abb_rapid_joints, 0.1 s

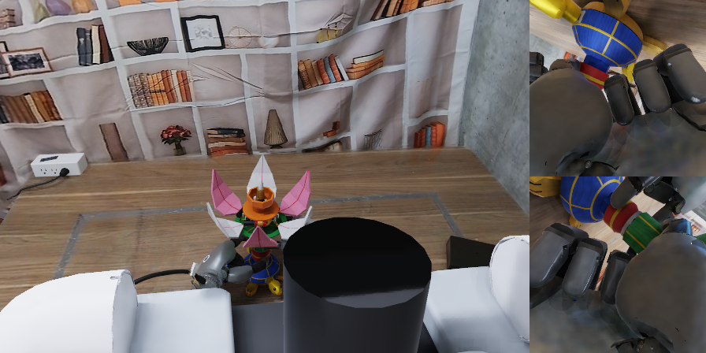R joints -60 -37 -32 -114 7 -16 -5, 497 8 120, 11 93 -36, -93 22 28, 43, tips -35 -147 228, -33 -199 229, -7 -148 128, 12 -151 122, 32 -151 116. L joints 73 10 14 -99 41 -4 3, 498 11 69, 33 -80 -50, 93 37 1, 39, tips -44 145 232, -45 195 233, -12 147 136, 10 150 133, 29 151 125. Camera -204 71 813, 80 -8 -59, -10 -99 0
T_ROB_R: MoveAbsJ [-59.8,-37.1,-31.7,-114.0,7.1,-15.6,-4.9], vmax, fine, tool0;
T_ROB_R: g_MoveTo 42.5;
T_ROB_R: Set_thumb [-35.3,-147.1,228.5];
T_ROB_R: Set_index [-32.6,-199.0,229.4];
T_ROB_R: Set_middle [-6.5,-147.9,127.6];
T_ROB_R: Set_ring [12.4,-150.9,121.8];
T_ROB_R: Set_little [31.7,-150.8,115.8];
T_ROB_L: MoveAbsJ [73.2,10.0,14.4,-99.5,41.0,-3.8,2.9], vmax, fine, tool0;
T_ROB_L: g_MoveTo 38.8;
T_ROB_L: Set_thumb [-43.8,144.9,231.9];
T_ROB_L: Set_index [-44.7,194.5,232.6];
T_ROB_L: Set_middle [-12.4,146.9,136.0];
T_ROB_L: Set_ring [10.1,149.5,132.6];
T_ROB_L: Set_little [28.7,151.4,125.1];

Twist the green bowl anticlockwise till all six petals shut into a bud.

T_ROB_R: MoveAbsJ [-54.9,-39.8,-32.0,-107.8,8.7,-7.9,4.7], vmax, fine, tool0;
T_ROB_R: g_MoveTo 28.2;
T_ROB_R: Set_thumb [-35.6,-146.3,228.7];
T_ROB_R: Set_index [-32.4,-198.5,229.3];
T_ROB_L: MoveAbsJ [73.2,10.0,14.3,-99.5,41.0,-3.7,2.9], vmax, fine, tool0;
T_ROB_L: g_MoveTo 0.0;
T_ROB_L: Set_thumb [-44.0,144.6,232.0];
T_ROB_L: Set_index [-44.6,194.3,232.5];
T_ROB_L: Set_ring [10.2,149.5,132.7];
